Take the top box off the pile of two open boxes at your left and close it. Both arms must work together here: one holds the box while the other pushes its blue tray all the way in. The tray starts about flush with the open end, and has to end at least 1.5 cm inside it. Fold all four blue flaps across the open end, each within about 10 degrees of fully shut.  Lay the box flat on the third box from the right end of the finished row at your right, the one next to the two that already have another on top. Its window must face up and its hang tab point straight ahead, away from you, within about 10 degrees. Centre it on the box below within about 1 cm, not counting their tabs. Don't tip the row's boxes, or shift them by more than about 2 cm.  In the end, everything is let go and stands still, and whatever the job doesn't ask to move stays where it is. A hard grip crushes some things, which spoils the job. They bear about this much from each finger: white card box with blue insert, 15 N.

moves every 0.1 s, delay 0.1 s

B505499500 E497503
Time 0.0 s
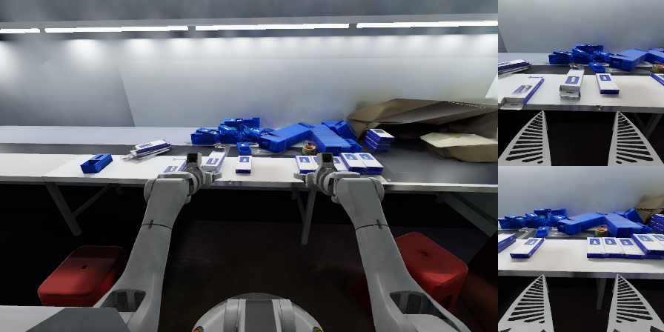C528 R566614441501543590600499499119e554593284 L454611442502542591600499498119e440593285 E500527

B509497500
B514496500
B518495499
B520494499
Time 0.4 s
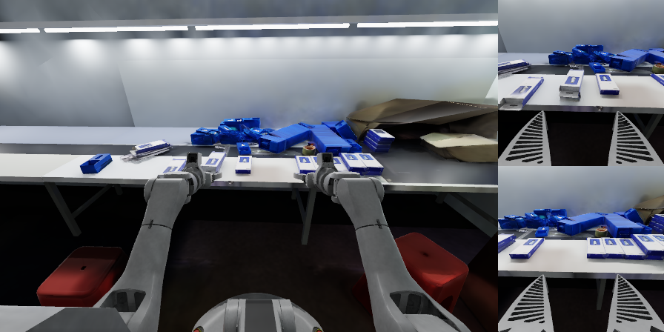C528 R563615441501543590600499499119e551594284 L450612442502542591600499498119e436594285 E500527

B521493499
B521493499
B521493499
B521493499
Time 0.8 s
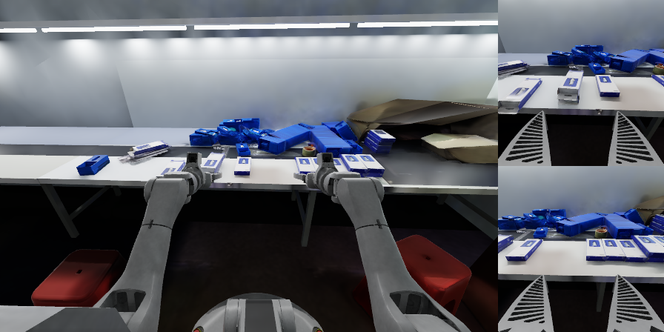C528 R564614443501543590600499499119e553593286 L452611445502542591600499498119e438593287 E500527

B521493499
B521493499
B521493499
B521493498
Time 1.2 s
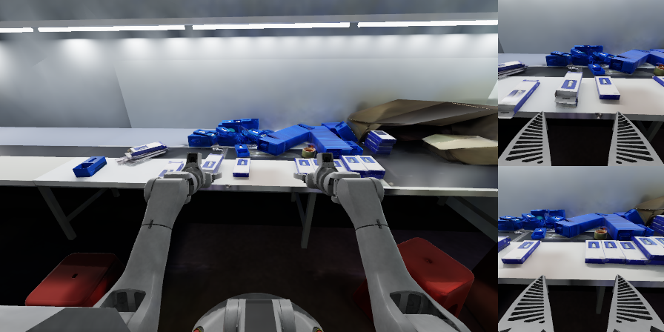C528 R564612442502543590600499498119e551591285 L452609445503542591600499497119e436591287 E500527

B521493498
B521493499
B521493499
B521493499
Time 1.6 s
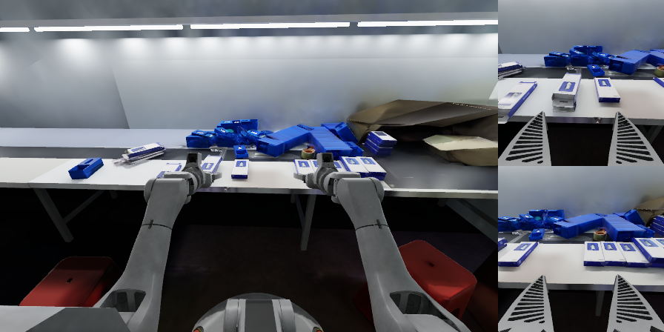C528 R566611446502543590600499498119e552590289 L454608449503542591600499497119e438590292 E500527

B521493499
B521493499
B520492498
B520492498
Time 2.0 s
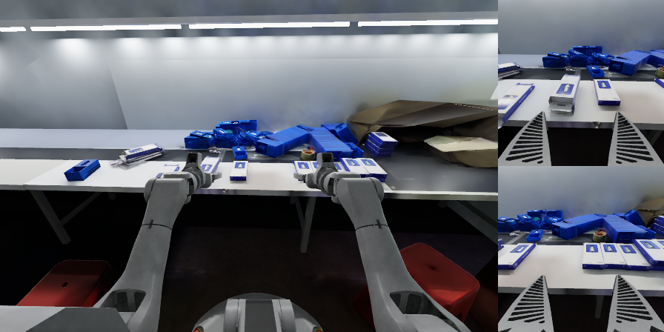C528 R564613443501543590600499500119e553592286 L452610445502542591600499498119e438592287 E500527

B520492499
B521493499
B521493499
B521493499
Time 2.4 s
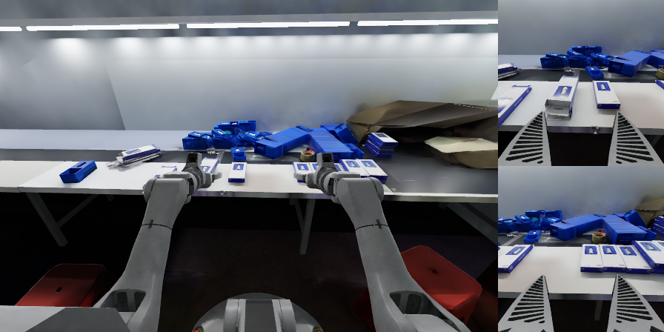C527 R568616443501543590600499499119e557595286 L456613445502542591600499498119e442595287 E500527

B521493499
B521493498
B521493498
B521493498
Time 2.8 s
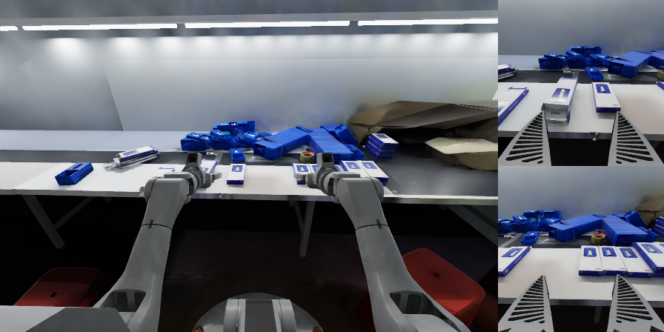C528 R565614441501543590600499499119e554593284 L453611443502542591600499498119e439593285 E500527

B521493499
B521493499
B521493499
B521493499
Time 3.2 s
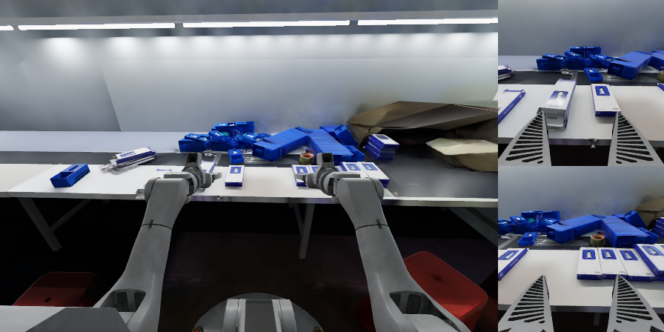C528 R567616443500543590600499500119e557595285 L455613443501542591600499499119e442595285 E500527

B521493499
B521493499
B521493498
B521493498
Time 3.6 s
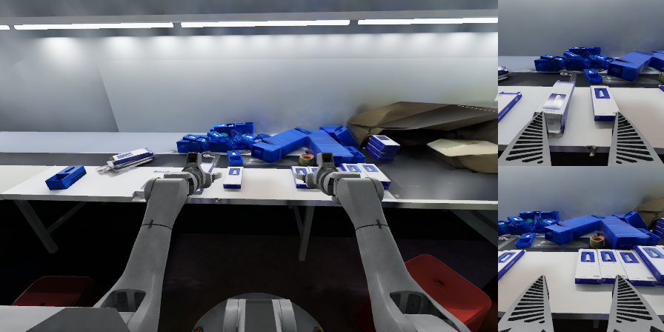C528 R563613443501543590600499499119e551592286 L451610445503542591600499497119e436592287 E500527

B521493498
B521493499
B521493499
B521493499
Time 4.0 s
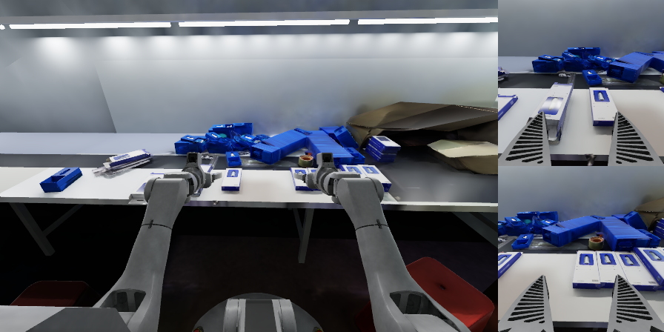C528 R563615439500543590600499500119e553594281 L451612440502542591600499498119e438594282 E500527

B521493499
B521493499
B521492499
B521492499
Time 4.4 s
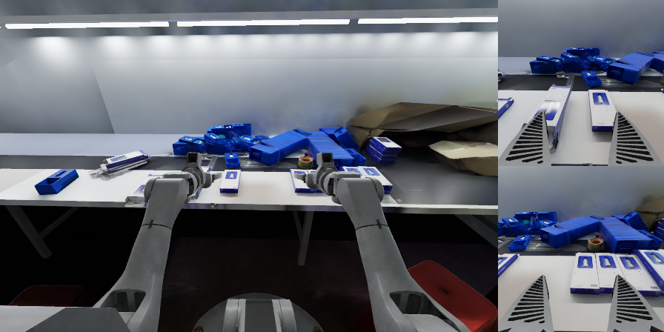C528 R566614440501543590600499499119e554593283 L454611442503542591600499497119e439593284 E500527

B521492498
B521493498
B521493498
B521493499
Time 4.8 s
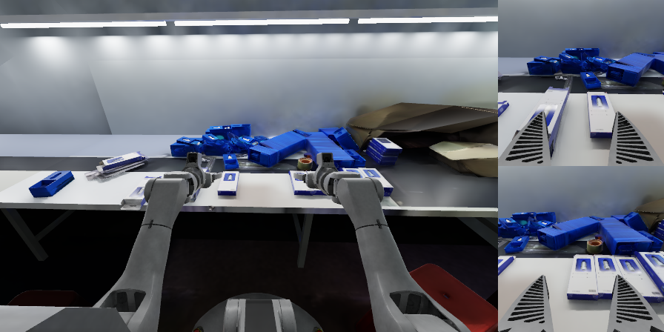C528 R565613440501543590600499500119e554592283 L453610442502542591600499498119e440592284 E500527

B521493499
B521493499
B521493499
B521493499
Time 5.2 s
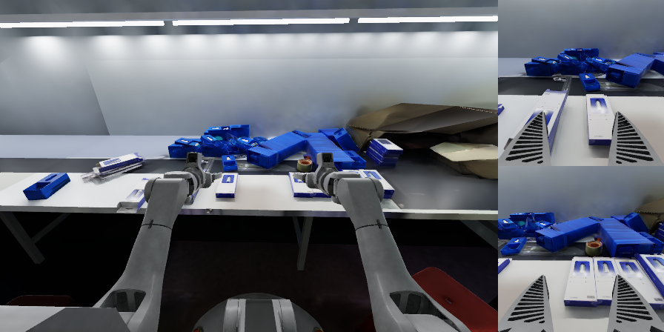C528 R565616442500543590600499500119e555595285 L453614443501542591600499499119e440595285 E500527

B521493498
B521493499
B521493499
B521493498
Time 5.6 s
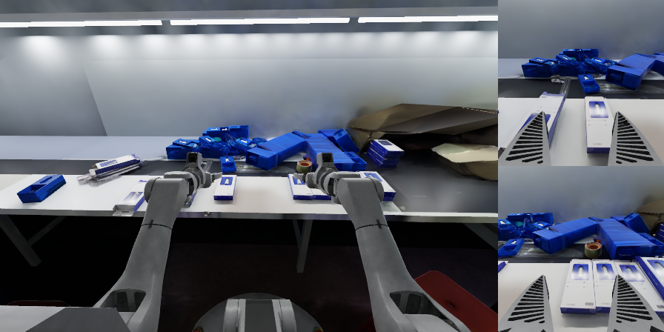C528 R563609443500543590600499500119e553588286 L451606444502542591600499498119e438588286 E500527

B521493498
B521493498
B521493499
B521493499
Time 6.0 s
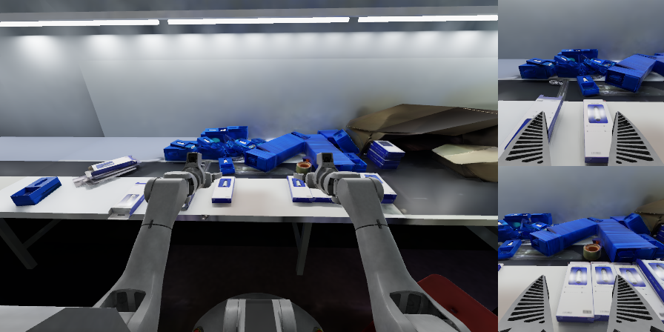C528 R567612443501543590600499499119e555591286 L455609446503542591600499497119e440591288 E500527

B521493499
B520493499
B520493498
B520493498
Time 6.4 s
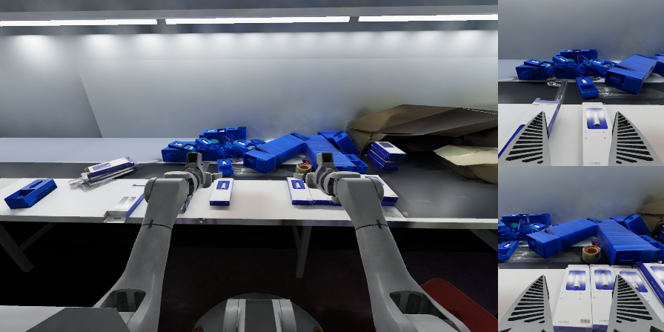C527 R566609443500543590600499500119e556588286 L454607444502542591600499499119e441588286 E500527

B521493499
B521493499
B521493499
B521493499
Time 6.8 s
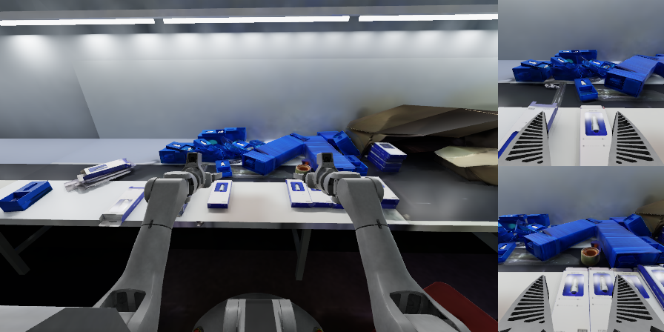C528 R565615442500543590600499500119e555594284 L453612443502542591600499499119e440594285 E500527

B521493499
B521492499
B521492498
B521492498
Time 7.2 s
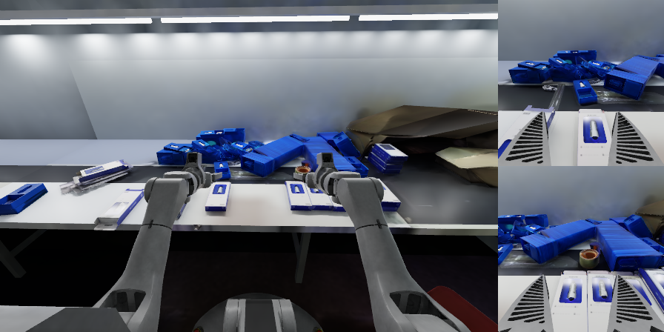C527 R563614444501543590600499499119e551593287 L451611447503542591600499497119e436593289 E500527

B521493499
B521493499
B521493499
B521493499
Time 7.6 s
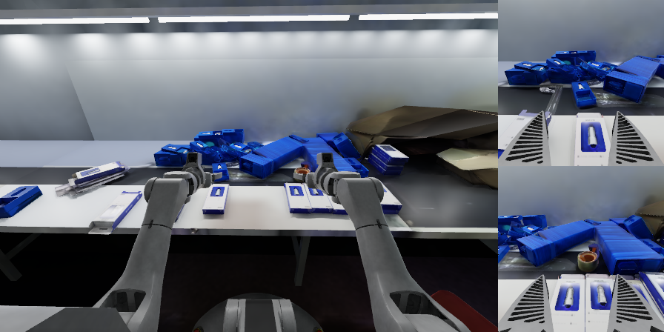C528 R564617442499543590600499501119e555596285 L451614441500542591600499500119e441596283 E500527

B521493498
B521493498
B521493499
B521493499
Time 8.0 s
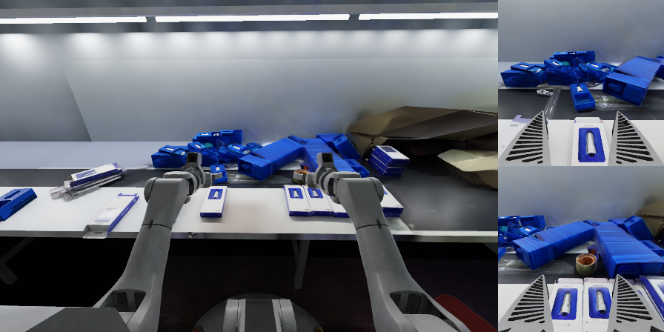C528 R567614439502543590600499498119e553593282 L454611442503542591600499497119e439593284 E500527

B521493499
B521493499
B521493498
B521493498
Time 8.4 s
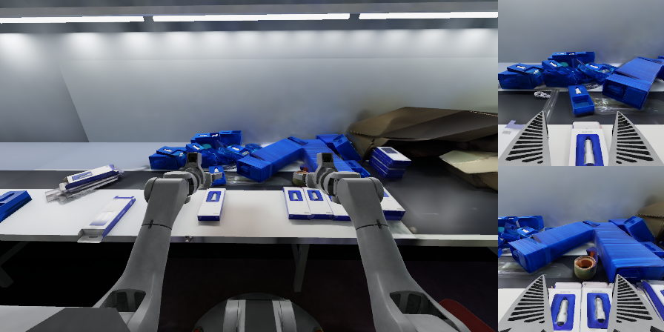C528 R564614441501543590600499499119e552593284 L452611443503542591600499498119e437593285 E500527

B521493498
B521493499
B521493499
B521493499
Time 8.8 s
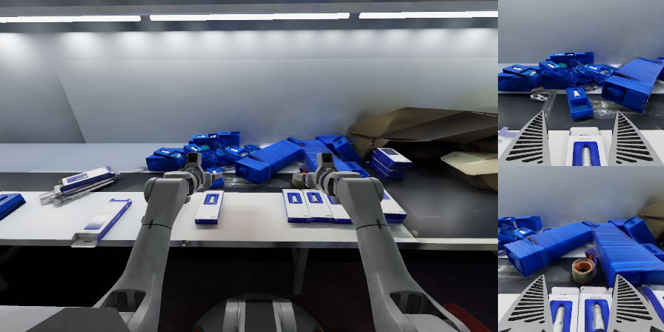C528 R567614442502543590600499498119e554593285 L455611445503542591600499497119e439593287 E500527

B521493499
B521493499
B521493499
B521493498
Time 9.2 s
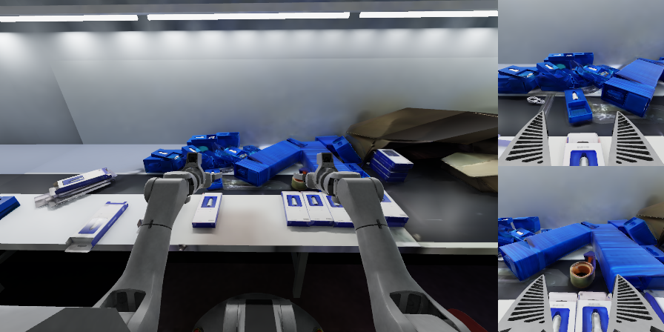C528 R565614440501543590600499499119e553593283 L452611442502542591600499498119e438593284 E500527

B521493498
B521493499
B521493499
B521493499
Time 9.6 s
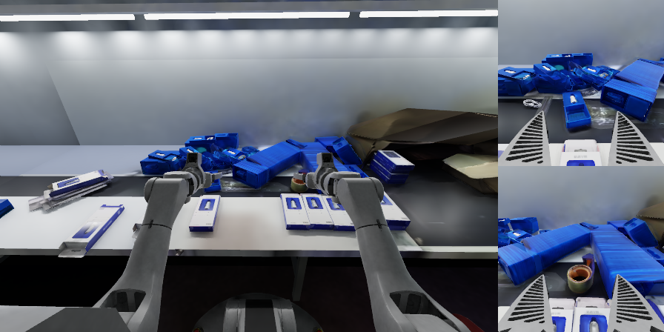C528 R565616441499543590600499501119e556595284 L453613441501542591600499500119e442594283 E500527

B521493499
B521493498
B521493498
B516494499
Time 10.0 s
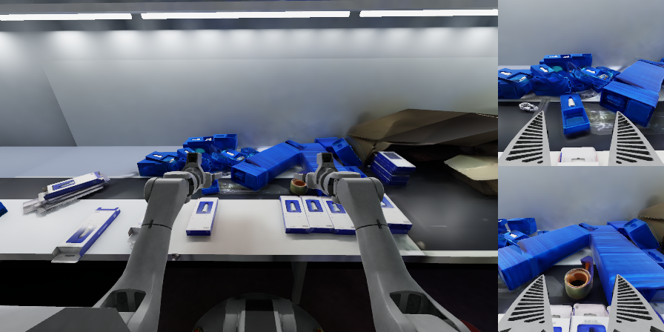C528 R565614440502543590600499498119e552593283 L453611444503542591600499497119e437593286 E500527

B511495499
B507497499
hold
hold
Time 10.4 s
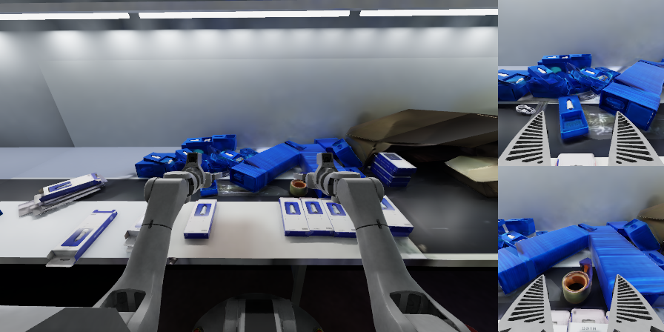C528 R565612443501543590600499499119e553591286 L453609445502542591600499498119e438590288 E500527

hold
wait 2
R506500489497500500500 L488501491494501500500
R512500478493500500500 L475501482489501501500
R514500475493501500500 L472497483489501501500
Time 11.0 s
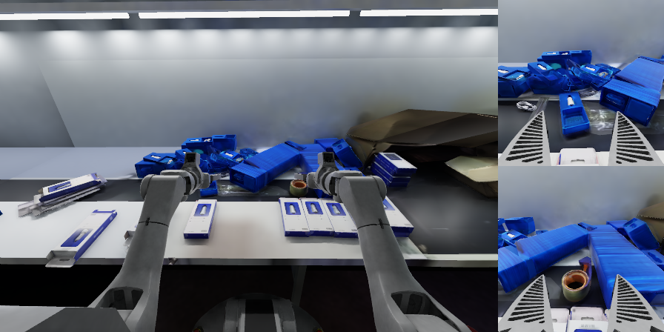C528 R566611440501545589600499499119e554591286 L450610443503547588600499497119e436589289 E500527

R513500475493501500500 L474496483489501501500
R513501473492500500500 L471497481487501501500
R513500476493500500500 L472496482488501501500
R514497477493501500500 L471496483489501501500
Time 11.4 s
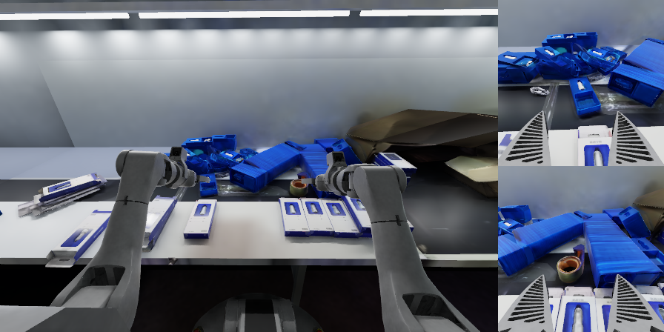C528 R572612430502555584600499498119e557591286 L440610435505561579600499495119e427583294 E500527

R514498475496500501500 L458501479486499503500e419434506
R509497484495500500500 L462501481487498503500e436441506
R510502484492501499500e571491507 L455499478487498503500e444441505
R518501477489502498500e576485510 L448499475485498503495e448434505
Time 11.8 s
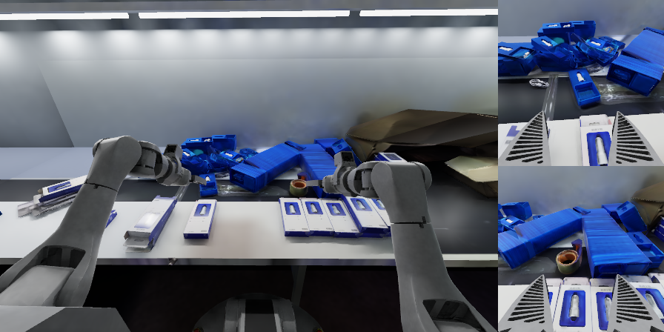C528 R574611423500558582600501499119e565592285 L437611431508569572600498491119e409570296 E500527

R526498468488502498500e576481508 L443500475484498504495e456430506
R530497463488502498500e569480505 L444497481487497504500e469438505
R533497459487503498500e564479503 L449493487490497503500
R534496458487503498500e569475494 L461497486490499501500
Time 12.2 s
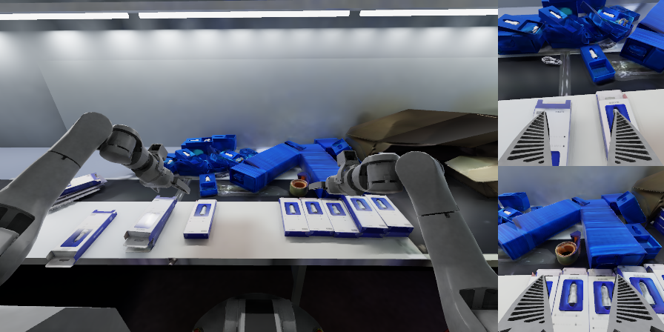C528 R576612417500565576600501499119e582588286 L422615421505583556600500491114e395548298 E500527

R532496461488502498500e608445482 L468498486490500501500
R535499469490504497500e591446483 L477493494495499501500
R540499475492506496500e568450485 L482491497497499500500
R533493487496504496500 L487500492495500500500e500474506
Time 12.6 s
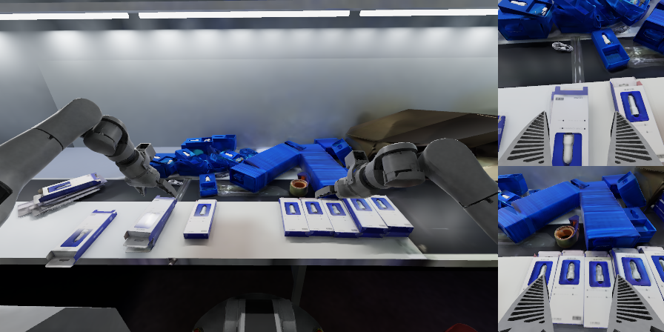C528 R580612404500574567600502499119e608576283 L411616415504589545600500491114e393533301 E500527

R515494492 L485497494495500500500
R509496493498501499500 L487490501498500500500
R505499492e517480495 L490495498498500500500
R507495496499501500500 L492498497498500500500
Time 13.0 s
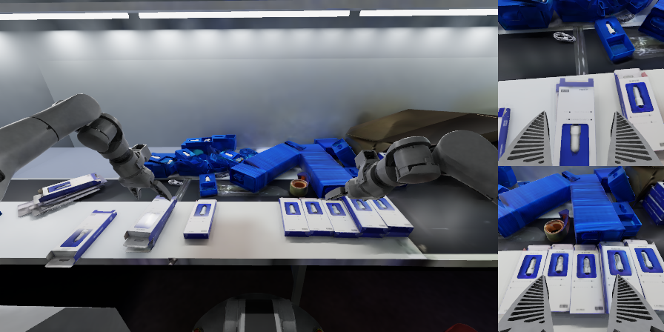C528 R586612400503577564600499496119e618567280 L407617412504592539600500491114e393525303 E500527

R505496497 L492499497497500500500
R503498496499500500500e511483497 L493498497e503484505
R503499495e513481497 L493495499499500500500
R506494498499500499500 L493494502499499500500
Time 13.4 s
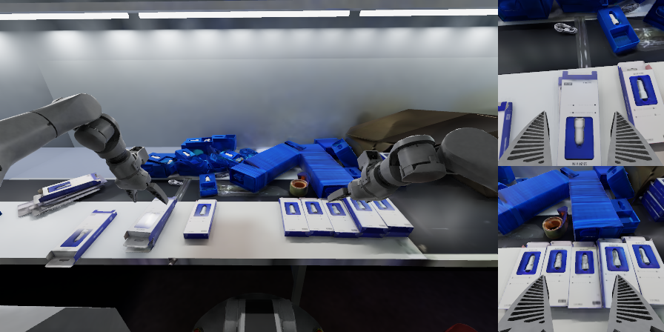C528 R588612398503578562600499496119e622561278 L405619410504594534599499490114e394521305 E500527

R503497499 L496497501
R501498500e503495500 Le501494501
hold
R500497501 L499495504
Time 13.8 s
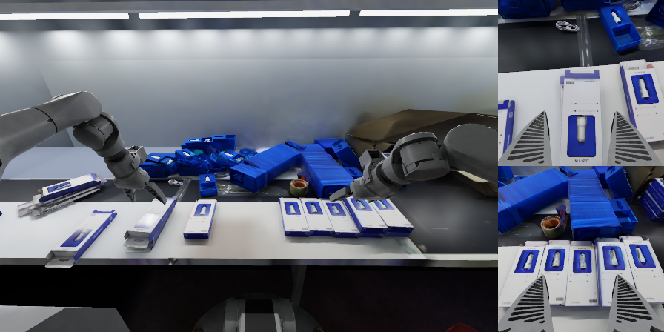C528 R589611397504579561600498496119e624558278 L403619409504594533600499491114e395519306 E500527

R499498501 L500497503
R498499501 L500499502
hold
hold
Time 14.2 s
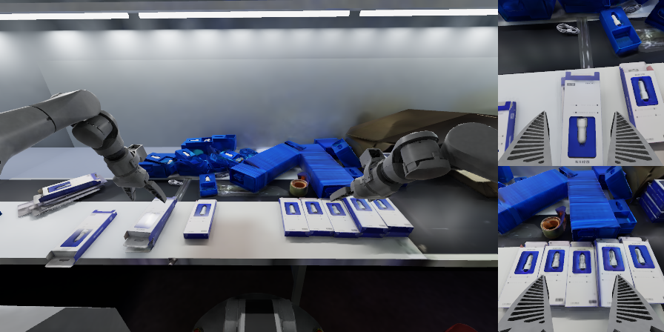C528 R589610397504579561600498496119e624558278 L403618410504594534600499491114e395518306 E500527

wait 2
L501511496
L502523492
L500520492
L500518493500501500500
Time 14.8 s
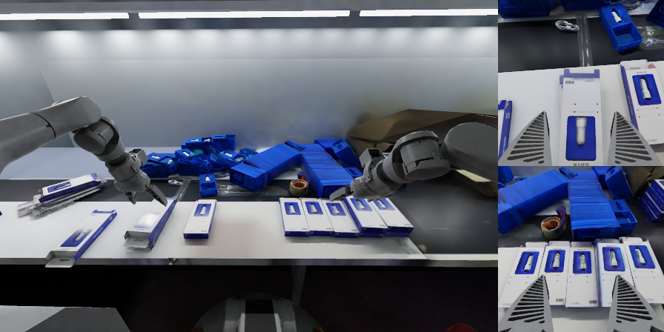C528 R589610397503579561600499496119e624558278 L404622409504594534600499491114e394520304 E500527

L501518495e497498497
L501520493e498497498
L500503502
L499504502
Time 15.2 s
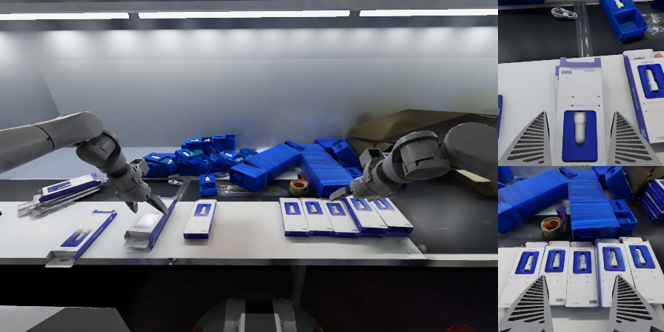C528 R589610397503579561600499496119e624558278 L404629406504594534599499490114e393521303 E500527

L500509500
L500511499
L500510498
L500510498e502497503
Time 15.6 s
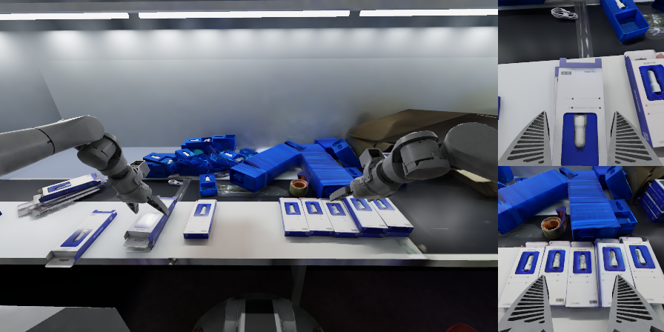C528 R589611397503579561600499496119e624558278 L404631407504594535600499490114e393521303 E500527

L500510498e502496503
L500501504
L501501503
L500503500500500500495
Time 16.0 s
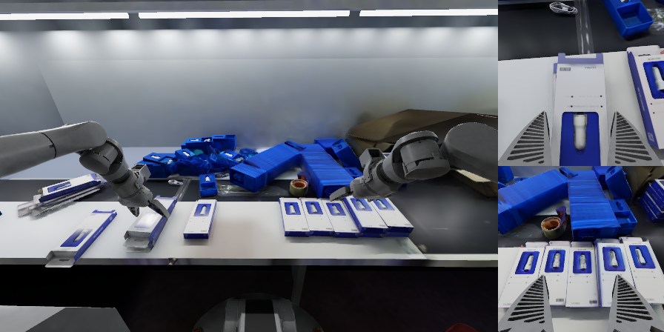C528 R589611397503579561600499496119e624558278 L404635407504594534600499490114e393521304 E500527

L500502499500501500495
L500502499499501500495
L500502499499500501495
L500501499500500501495
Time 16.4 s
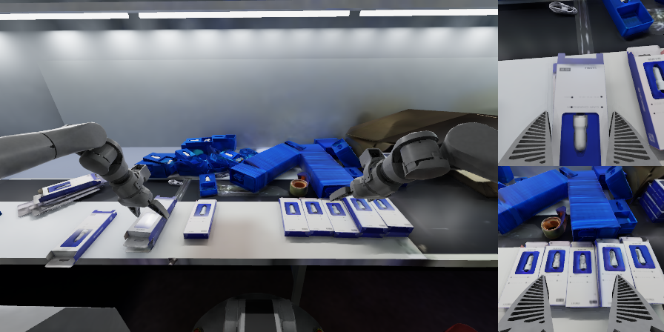C528 R589611397503579561600499496119e624558278 L404635407504594534599499490107e393521304 E500527

L501501498500500500495
L500501498499500500495
L500500500500500500495
L500500500500500500495
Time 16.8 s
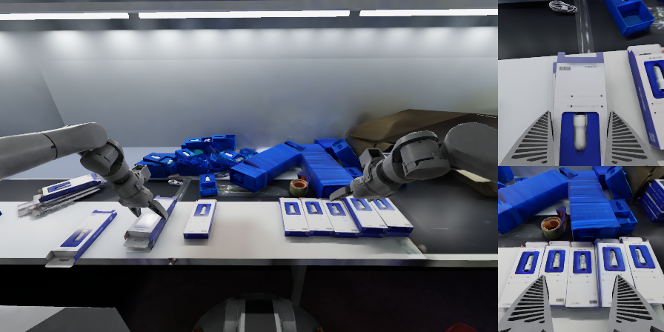C528 R589611397503579561600499496119e624558278 L404635406504594534599500490100e393521304 E500527

L499499500500500500495
L500500501500500500495
L500500501500500500495
L500500500500500500508
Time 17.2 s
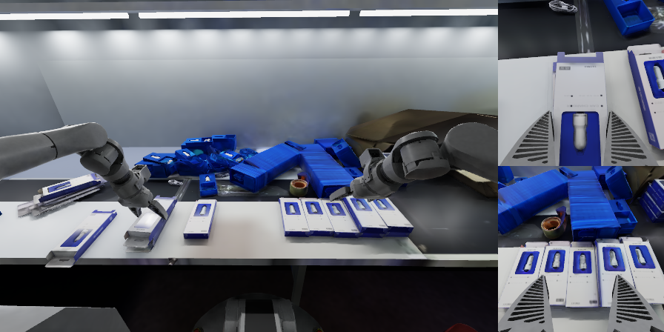C528 R589611397503579561600499496119e624558278 L404635406504594534599500490098e393521304 E500527

hold
hold
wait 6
R496501495503498501500 L501485500
R492502489505496502500 L502470500500502500500
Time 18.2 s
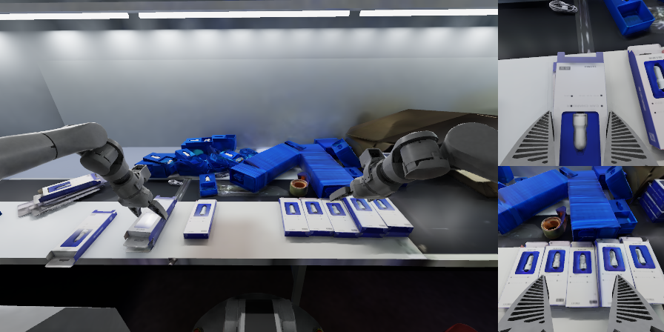C528 R588610397502578562600499497119e625557277 L404635406504594534599500490098e393520304 E500527

R494509483504496501500 L502461501
R492513478504495502500 L514472496500509500500
R489513476506493502500 L526484492500516500500
R488520471505492501500e500514454 L532494489500520500500
